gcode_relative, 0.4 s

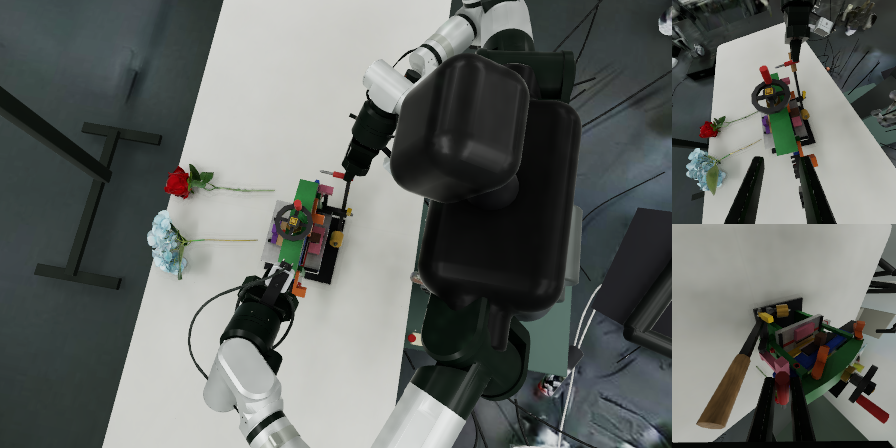R 243 -122 232, 25 56 -79, 4 81 59, 13. L 333 175 335, -5 -72 -70, -96 22 -17, 36. Camera 198 234 1250, 5 -22 -97, -98 -22 0

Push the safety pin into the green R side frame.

T1 G91 G1 X-19.3 Y46.5 Z-35.4 A-5.4 B-1.8 C0.5 S0.0
T2 G91 G1 X0.0 Y0.0 Z0.0 A0.0 B0.0 C0.0 S36.0
